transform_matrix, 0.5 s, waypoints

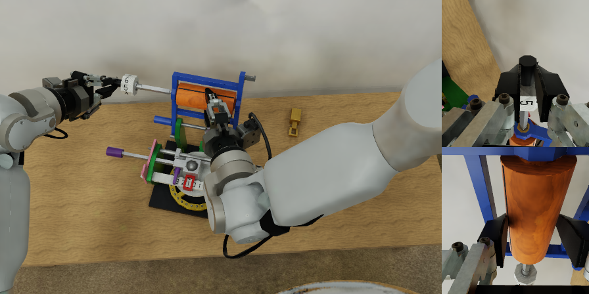R 580 45 445, 92 18 -35, -37 10 -92, 48. L 634 239 447, 63 -46 -62, 63 -17 76, 16. Camera 129 45 1214, 41 -3 -91, -6 -100 0
right matrix: 0.132 -0.370 0.920 0.580 -0.978 0.100 0.181 0.045 -0.159 -0.924 -0.349 0.445; gripper: 0.048
left matrix: 0.457 0.627 0.632 0.634 0.870 -0.168 -0.463 0.239 -0.184 0.761 -0.622 0.447; gripper: 0.016

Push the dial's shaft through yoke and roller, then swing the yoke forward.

right matrix: 0.131 -0.370 0.920 0.579 -0.979 0.099 0.180 0.045 -0.158 -0.924 -0.349 0.446; gripper: 0.003
left matrix: 0.456 0.627 0.632 0.629 0.871 -0.167 -0.462 0.222 -0.184 0.761 -0.622 0.447; gripper: 0.000
